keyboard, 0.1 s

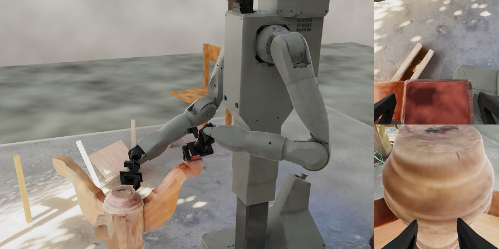R -267 969 1770, -8 41 -91, -100 -1 8, 44. L 29 830 1847, -31 76 57, 88 0 48, 89. Camera 1666, 0 34 94, 100 0 0

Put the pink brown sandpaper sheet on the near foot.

L> d1 r6 s2
